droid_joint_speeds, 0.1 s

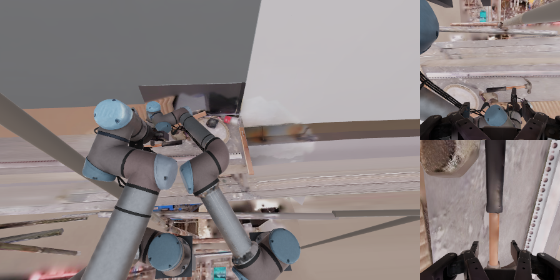R joints 122 -26 33 -104 -76 -63, 657 424 64, -3 27 -96, -99 -11 0, 57. L joints 72 -126 112 -101 -82 -15, 372 279 421, 45 -1 -89, 2 100 0, 88. Camera -76 61 967, 63 -3 -78, -5 -100 0

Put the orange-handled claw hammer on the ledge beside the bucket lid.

[0.01, 0.02, 0.00, -0.02, 0.00, 0.01, 0.33, 0.00, 0.00, 0.00, 0.00, 0.00, 0.00, 0.00]
